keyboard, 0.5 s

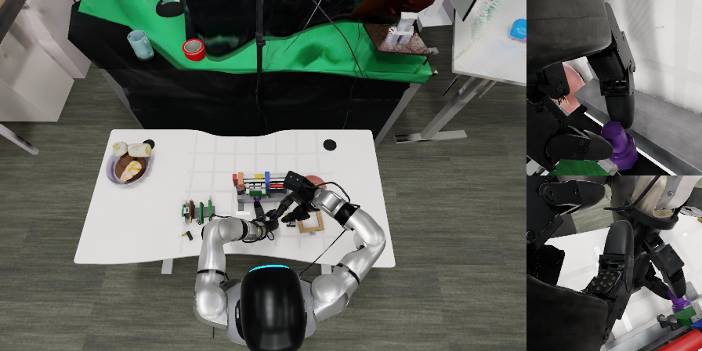R 44 875 257, -71 27 -65, -33 69 64, 22, tips -8 72 127, 1 104 125, -44 50 62. L -39 998 345, -16 3 99, -17 -99 1, 17, tips -14 -76 124, -12 -101 124, -52 -47 58. Camera 1077, -2 91 42, 100 2 0

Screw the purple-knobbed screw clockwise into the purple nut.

R> z5 L> e3 j12 x17
